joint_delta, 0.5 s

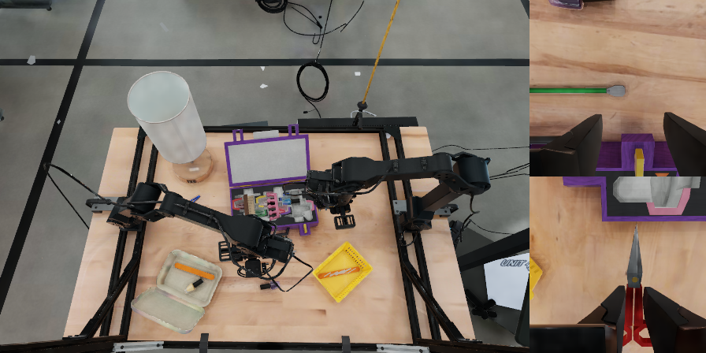R joints -5 89 63 -64 -1 -12, 25 -201 119, 0 0 -100, 99 12 0, 11. L joints -14 126 106 -70 -1 68, -115 51 93, 1 0 -100, -11 99 0, 40. Camera -299 4 1055, 41 1 -91, 1 -100 -1

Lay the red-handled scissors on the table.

R494517364654501494489 L500500500500500500501
